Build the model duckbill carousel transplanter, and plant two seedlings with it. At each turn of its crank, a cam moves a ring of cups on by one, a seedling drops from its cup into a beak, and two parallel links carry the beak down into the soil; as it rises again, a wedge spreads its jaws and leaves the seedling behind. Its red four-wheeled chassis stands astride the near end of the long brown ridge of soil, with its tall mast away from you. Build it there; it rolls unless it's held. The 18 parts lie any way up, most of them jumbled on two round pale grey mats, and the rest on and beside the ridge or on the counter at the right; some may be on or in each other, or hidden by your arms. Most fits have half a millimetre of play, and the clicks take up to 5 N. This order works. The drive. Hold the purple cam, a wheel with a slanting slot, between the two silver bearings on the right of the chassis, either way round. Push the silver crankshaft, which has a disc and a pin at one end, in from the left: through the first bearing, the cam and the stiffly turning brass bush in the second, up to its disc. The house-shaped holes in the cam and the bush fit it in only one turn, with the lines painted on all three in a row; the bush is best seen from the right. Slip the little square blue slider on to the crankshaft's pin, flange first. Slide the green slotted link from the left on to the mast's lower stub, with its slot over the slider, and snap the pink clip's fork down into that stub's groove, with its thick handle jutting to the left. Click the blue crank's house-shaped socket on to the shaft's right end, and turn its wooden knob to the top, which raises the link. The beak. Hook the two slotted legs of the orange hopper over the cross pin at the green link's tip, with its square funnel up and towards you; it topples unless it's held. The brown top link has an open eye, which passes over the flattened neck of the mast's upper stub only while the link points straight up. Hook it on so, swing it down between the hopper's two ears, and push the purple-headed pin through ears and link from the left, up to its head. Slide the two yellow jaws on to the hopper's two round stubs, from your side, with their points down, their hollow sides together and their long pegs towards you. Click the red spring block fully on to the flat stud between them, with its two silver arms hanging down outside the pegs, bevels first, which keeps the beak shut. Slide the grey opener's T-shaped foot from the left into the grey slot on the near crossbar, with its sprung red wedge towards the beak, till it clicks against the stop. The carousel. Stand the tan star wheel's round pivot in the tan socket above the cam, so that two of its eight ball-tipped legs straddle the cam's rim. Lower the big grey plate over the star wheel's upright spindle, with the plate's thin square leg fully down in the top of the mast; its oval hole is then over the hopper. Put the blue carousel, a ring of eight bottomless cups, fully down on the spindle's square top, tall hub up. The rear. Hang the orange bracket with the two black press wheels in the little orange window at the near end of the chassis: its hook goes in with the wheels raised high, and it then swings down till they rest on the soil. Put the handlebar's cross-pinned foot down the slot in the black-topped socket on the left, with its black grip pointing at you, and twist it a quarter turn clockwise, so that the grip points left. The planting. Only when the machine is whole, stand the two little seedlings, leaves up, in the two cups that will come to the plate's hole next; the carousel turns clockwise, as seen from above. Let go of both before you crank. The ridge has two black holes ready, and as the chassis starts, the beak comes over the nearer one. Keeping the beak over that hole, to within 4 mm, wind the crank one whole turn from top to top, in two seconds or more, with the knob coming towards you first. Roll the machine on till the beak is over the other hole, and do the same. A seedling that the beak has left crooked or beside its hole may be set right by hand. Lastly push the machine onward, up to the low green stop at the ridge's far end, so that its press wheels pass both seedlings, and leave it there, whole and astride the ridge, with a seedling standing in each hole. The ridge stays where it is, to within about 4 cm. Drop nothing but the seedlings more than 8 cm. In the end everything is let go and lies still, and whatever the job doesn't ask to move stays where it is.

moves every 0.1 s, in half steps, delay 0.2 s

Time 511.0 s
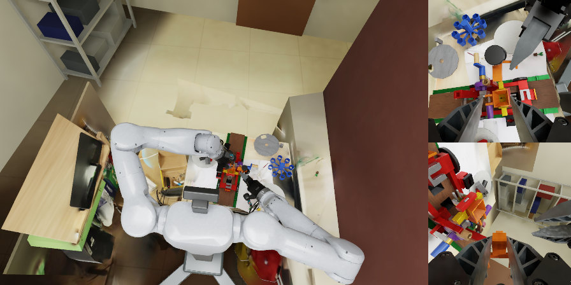C561 R538788367445534576459409511015e609720265 L527780375549587503471520406033e423699363

R487494501505496498490
R489494500505496498490
R492494501505498498490
R491494500504498498490
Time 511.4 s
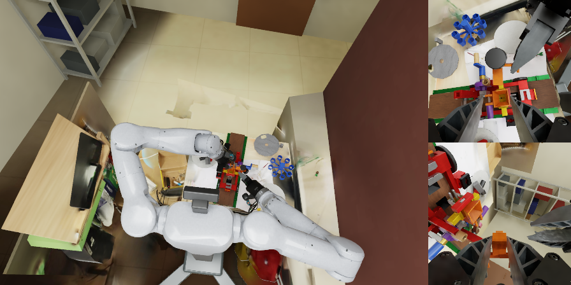C561 R536787367444532577457410507015e610720267 L527780375549587503471520406033e423698363

R491496500504498498490
R492496501504498498490
R492496501504498498490
R494494501505498498490
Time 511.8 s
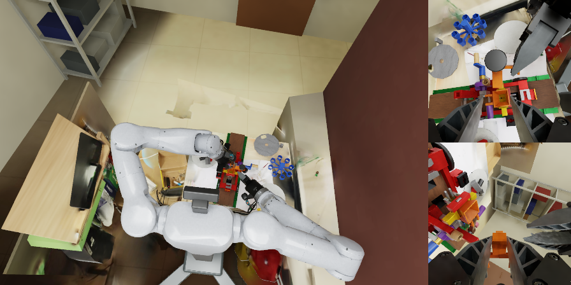C561 R535786367444531577456410504015e610720267 L527780375549587503471520406033e423698363

R493496499
R491496500504498498490
R491496500504496498490
R492496501504498498490
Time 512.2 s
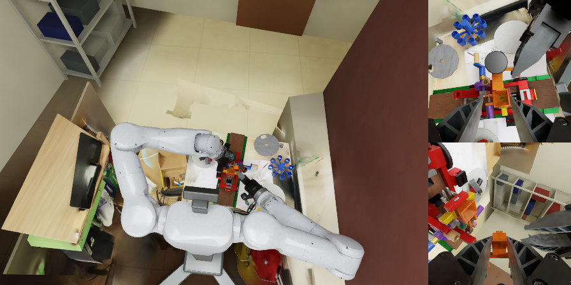C561 R534785367444530577455411501015e610720268 L527780375549587503471520406033e423698363

R494496501505498498490
R493496499
R496498500
hold
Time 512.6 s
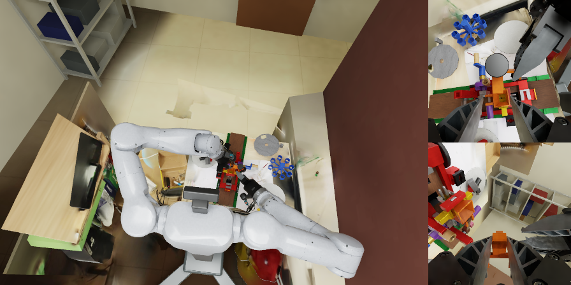C561 R533785368444528578453412498015e611720270 L527780375549587503471520406033e423698363

hold
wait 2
L503508501
L506514499497500499500
L506516499
